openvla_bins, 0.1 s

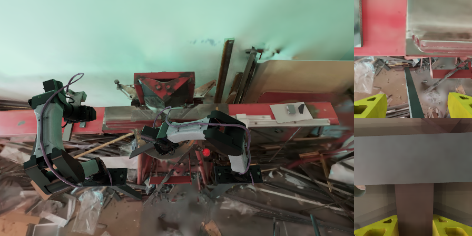R -51 149 946, -4 34 94, 89 -42 19, 24. L -397 -2 852, 12 19 97, 99 -13 -9, 51. Camera 919, -2 -47 -88

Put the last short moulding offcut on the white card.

128 128 128 128 128 128 0 135 131 121 132 133 126 140
